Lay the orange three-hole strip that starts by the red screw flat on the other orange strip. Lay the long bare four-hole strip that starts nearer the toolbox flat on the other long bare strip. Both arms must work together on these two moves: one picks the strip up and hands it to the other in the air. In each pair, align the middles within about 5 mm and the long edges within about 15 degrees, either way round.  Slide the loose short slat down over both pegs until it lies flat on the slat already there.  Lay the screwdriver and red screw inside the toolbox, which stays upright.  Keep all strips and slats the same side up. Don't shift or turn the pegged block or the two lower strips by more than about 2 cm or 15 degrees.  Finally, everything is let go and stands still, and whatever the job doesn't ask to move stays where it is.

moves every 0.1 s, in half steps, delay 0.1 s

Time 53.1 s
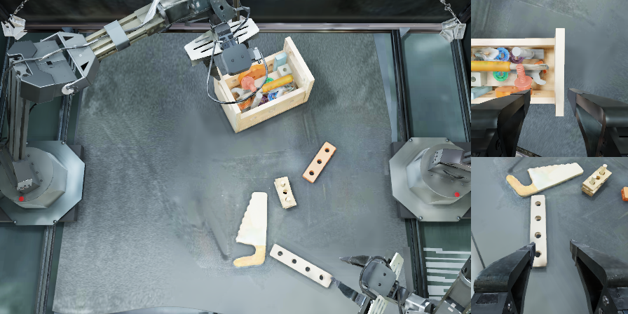C574 R545736258431560541550499587039 L489718362513595472591499542041

done
